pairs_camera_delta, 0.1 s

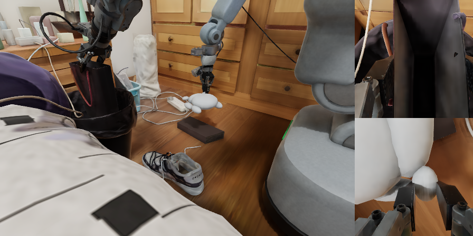R 150 -131 994, 0 87 49, -42 -45 79, 22. L -305 -171 640, -56 46 69, 55 -42 73, 57. Camera 580, 0 -87 -49

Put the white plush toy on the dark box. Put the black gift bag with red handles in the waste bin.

R: position x=+0 y=+15 z=+9 rotation rx=+0.0 ry=+0.1 rz=+0.0 grip=-22 | L: position x=+0 y=+35 z=+17 rotation rx=-0.4 ry=+0.0 rz=-0.4 grip=-41
